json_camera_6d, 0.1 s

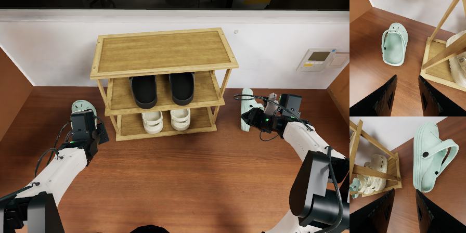R 298 6 808, -34 -13 93, 85 37 36, 42. L -309 61 773, -25 -13 96, 92 -33 20, 42. Camera 786, 0 -59 -80
{"right": {"position": [0.298, 0.006, 0.808], "rotation": [0.396, -0.918, 0.012, 0.855, 0.373, 0.361], "gripper": 0.042}, "left": {"position": [-0.309, 0.061, 0.773], "rotation": [-0.286, -0.936, -0.203, 0.924, -0.326, 0.201], "gripper": 0.042}}

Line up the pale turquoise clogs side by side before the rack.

{"right": {"position": [0.347, -0.001, 0.822], "rotation": [0.542, -0.828, 0.145, 0.643, 0.520, 0.562], "gripper": 0.042}, "left": {"position": [-0.351, 0.028, 0.818], "rotation": [-0.302, -0.935, -0.187, 0.931, -0.332, 0.154], "gripper": 0.042}}
